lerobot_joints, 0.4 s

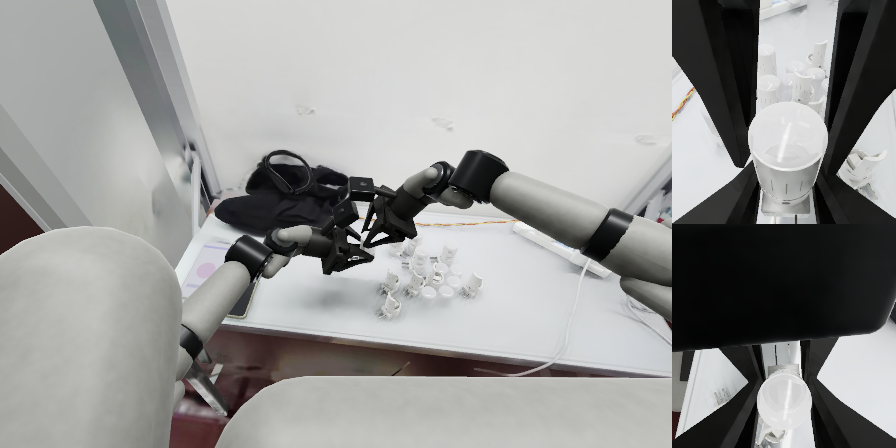R joints -34 38 -46 -108 0 34 -61, 494 -4 162, -2 56 -83, 100 5 1, 31. L joints -1 31 -21 -105 4 8 -59, 494 -5 117, 13 -91 -40, -99 -14 -1, 31. Torso joints 650. Base. Camera 60 61 645, 70 0 -72, 0 -100 1
{"right_j1.pos": -33.5, "right_j2.pos": 37.7, "right_j3.pos": -46.0, "right_j4.pos": -107.9, "right_j5.pos": 0.3, "right_j6.pos": 34.1, "right_j7.pos": -60.9, "right_grip.pos": 34, "left_j1.pos": -1.1, "left_j2.pos": 30.9, "left_j3.pos": -21.4, "left_j4.pos": -104.6, "left_j5.pos": 4.1, "left_j6.pos": 7.6, "left_j7.pos": -58.8, "left_grip.pos": 35, "t1.pos": 650.3, "forward.pos": 0.0, "left.pos": 0.0, "turn_left.pos": 0.0}

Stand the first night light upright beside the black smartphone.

{"right_j1.pos": -34.7, "right_j2.pos": 40.3, "right_j3.pos": -45.7, "right_j4.pos": -111.0, "right_j5.pos": 1.6, "right_j6.pos": 36.1, "right_j7.pos": -61.1, "right_grip.pos": 22, "left_j1.pos": -0.5, "left_j2.pos": 30.7, "left_j3.pos": -21.7, "left_j4.pos": -106.5, "left_j5.pos": 4.9, "left_j6.pos": 7.1, "left_j7.pos": -57.5, "left_grip.pos": 23, "t1.pos": 650.3, "forward.pos": 0.0, "left.pos": 0.0, "turn_left.pos": 0.0}
